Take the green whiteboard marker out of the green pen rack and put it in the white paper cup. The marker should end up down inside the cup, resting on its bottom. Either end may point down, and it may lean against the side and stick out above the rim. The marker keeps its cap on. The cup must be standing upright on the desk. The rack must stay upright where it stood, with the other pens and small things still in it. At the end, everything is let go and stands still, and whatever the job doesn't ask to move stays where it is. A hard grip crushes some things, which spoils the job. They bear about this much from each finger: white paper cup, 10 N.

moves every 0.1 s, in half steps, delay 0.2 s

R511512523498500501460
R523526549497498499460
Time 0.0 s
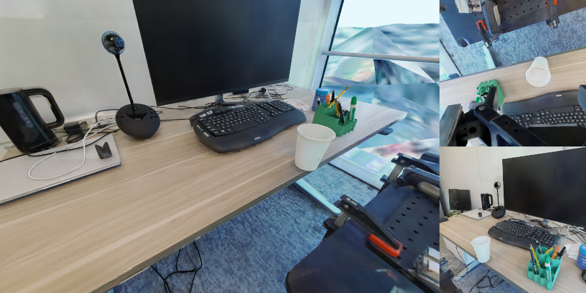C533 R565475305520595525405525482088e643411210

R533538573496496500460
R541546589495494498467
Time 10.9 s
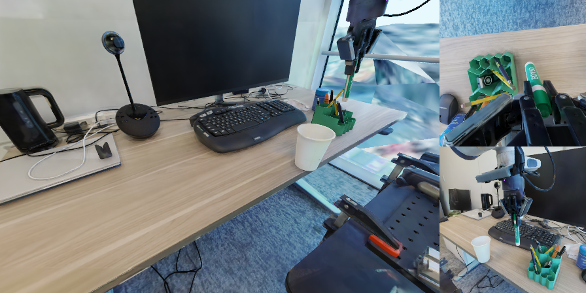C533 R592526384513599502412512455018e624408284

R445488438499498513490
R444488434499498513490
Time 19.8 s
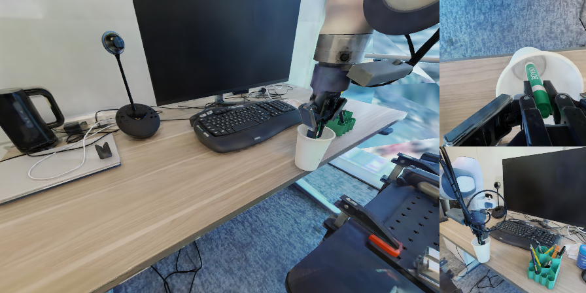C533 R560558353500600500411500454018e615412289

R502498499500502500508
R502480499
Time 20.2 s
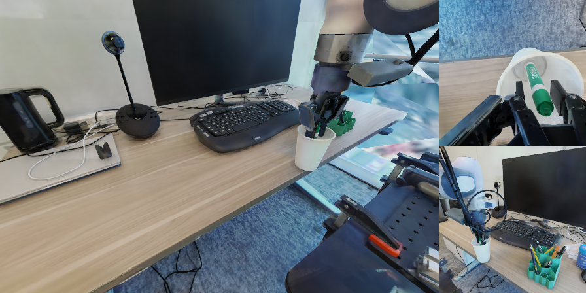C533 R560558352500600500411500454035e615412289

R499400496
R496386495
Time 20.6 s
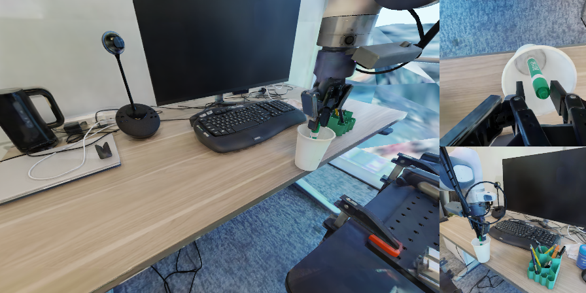C533 R561550353501600501411502455034e617408283

R496432495497496503540
R495464498495496504540
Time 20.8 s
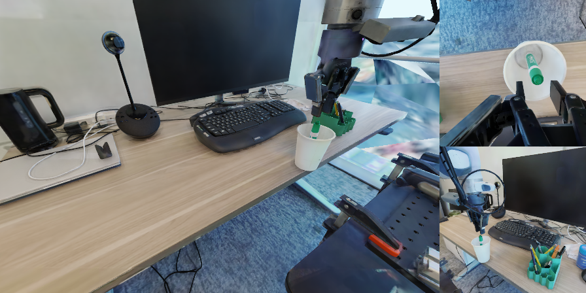C533 R561543353502600501410502456034e618406278

R493486498495498504540
R491500499495498504532
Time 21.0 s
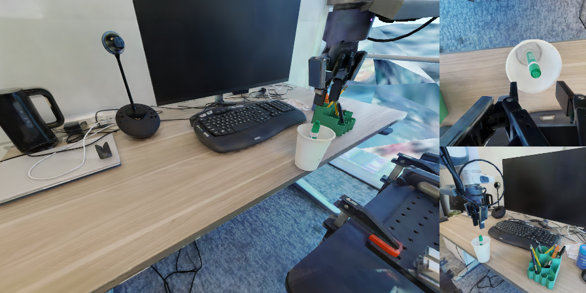C533 R561536353502600502411503455047e619404273

R490504502496498506523
R490504502496498506514
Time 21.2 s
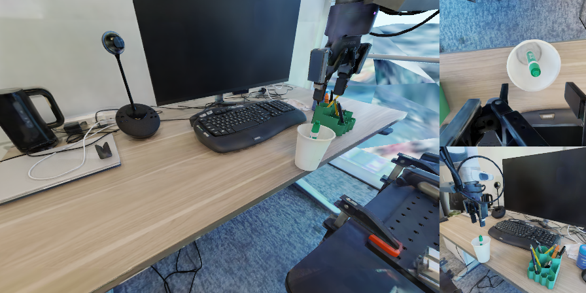C533 R562534352503600502411503455069e620404271

R490504502496498506505
R490504502496498506500
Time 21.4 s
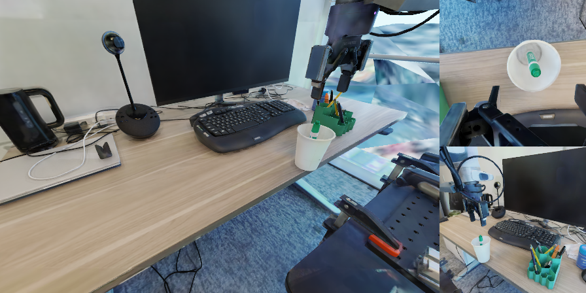C533 R562534352503600502411503455083e620404271

R493504503
R493506503
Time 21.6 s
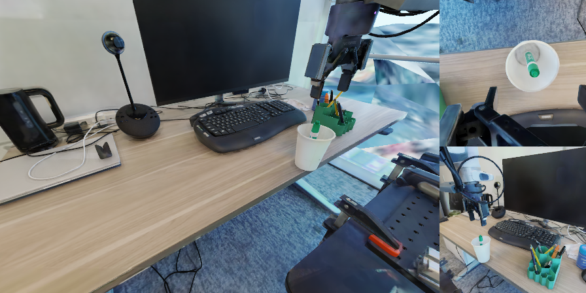C533 R561534352501600501411502455088e620404271

R493506505
R493504505
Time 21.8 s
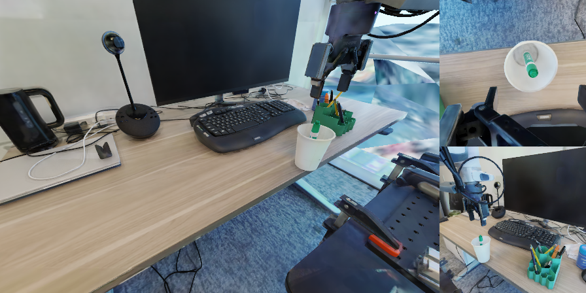C533 R561534352500600500411500454088e620404272

R495504504
R497502503
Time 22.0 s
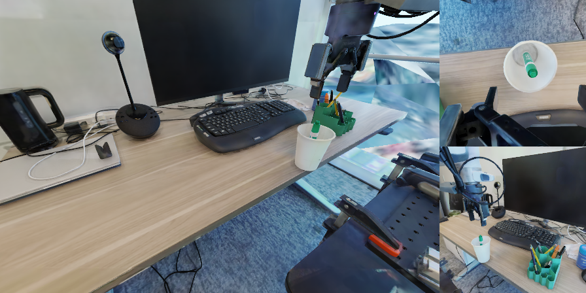C533 R561534352500600500411500454088e620404272

hold
hold
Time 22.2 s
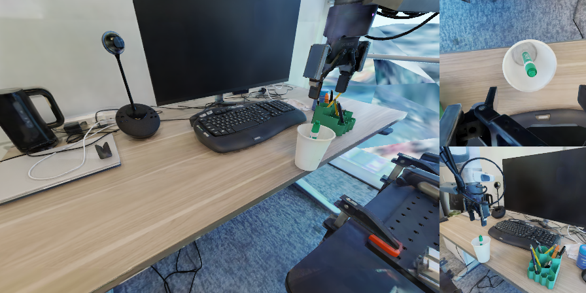C533 R561534352500600500411500454088e620404272

hold
hold
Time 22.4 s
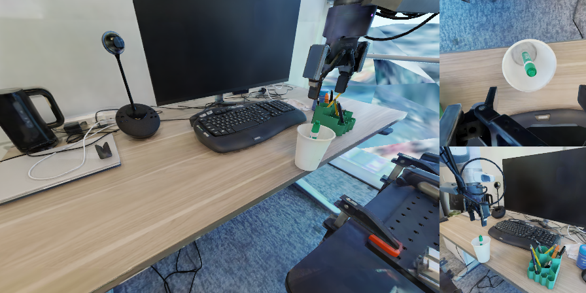C533 R560534352500600499411500454088e620404273

hold
hold
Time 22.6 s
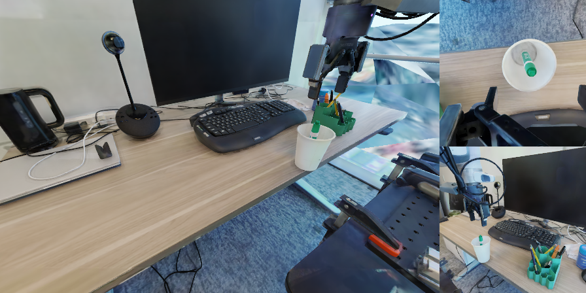C533 R560534352500600499411500454088e620404273

hold
hold
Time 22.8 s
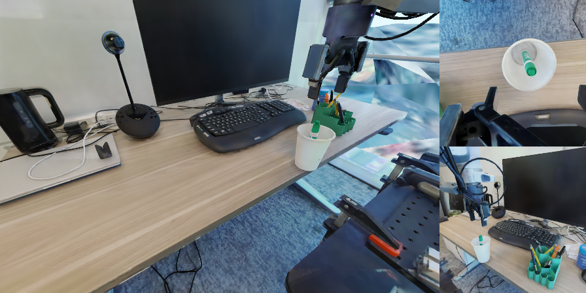C533 R560534352500600500411500454088e620404273

hold
hold
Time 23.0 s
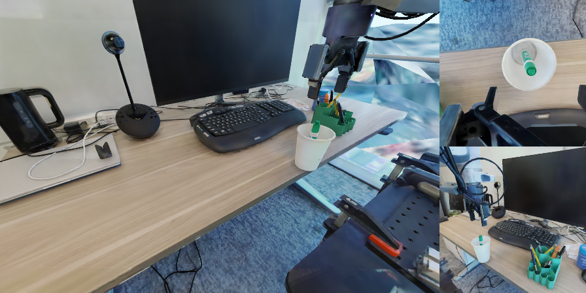C533 R560534353500600500411499454088e620404273

hold
hold
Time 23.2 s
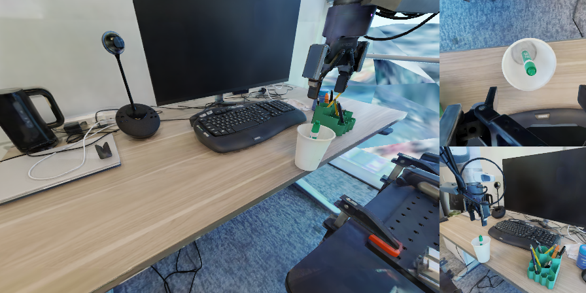C533 R560534353500600500411499454088e620404273

hold
hold
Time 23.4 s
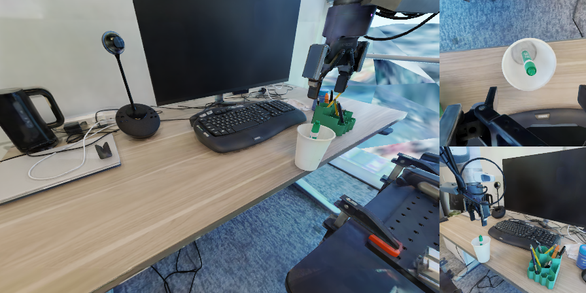C533 R560534353500600500411499454088e620404273

done
